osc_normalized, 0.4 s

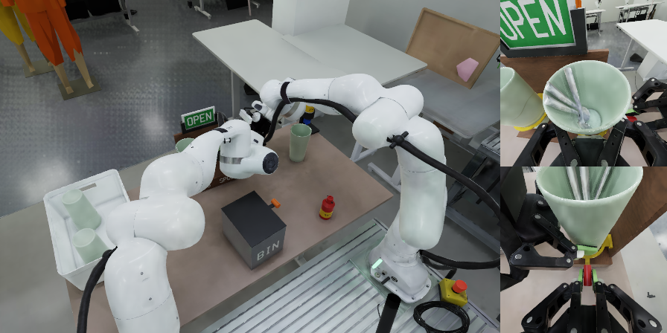R 634 -165 96, 5 64 -77, 100 -9 -1, 17. L 649 -80 134, 87 1 -49, 1 -100 0, 77. Camera -182 337 982, 59 -38 -72, -54 -84 1

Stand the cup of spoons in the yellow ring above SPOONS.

[0.000, 0.000, 0.000, 0.000, 0.000, 0.000, 1.00, -0.001, 0.000, -0.040, 0.000, 0.000, 0.000, 0.10]
